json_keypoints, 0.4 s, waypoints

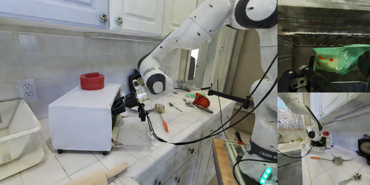R 692 55 108, 84 36 -40, -40 92 -2, 77. Camera 332 655 418, 29 -91 -29, -95 -32 4
{"arm": {"points": [590.4, 12.0, 155.9, 711.0, 10.9, 109.3, 672.5, 99.4, 107.4]}}

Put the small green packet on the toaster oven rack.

{"arm": {"points": [609.4, 21.9, 150.5, 720.8, 37.3, 99.8, 698.9, 90.0, 99.7]}}
